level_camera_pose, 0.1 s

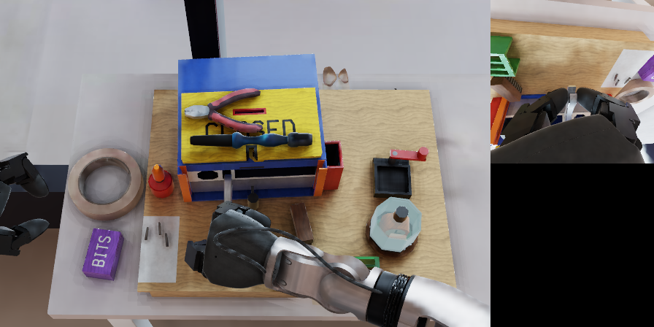R -34 807 287, -11 85 51, -99 -7 -11, 9, tips -10 69 124, -10 87 122, -47 34 57. L -252 702 295, 63 74 24, 1 -32 95, 26, tips 25 60 120, 28 93 125, 51 33 44. Camera 892, -1 89 45, 100 1 0
R492702322489585551401493489009t500500500i500500500m500500500 L437676324563574524501468595026t500500500i500500500m500500500

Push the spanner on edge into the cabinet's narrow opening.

R492701323489585552401493490000 L437675324563574524501468595032
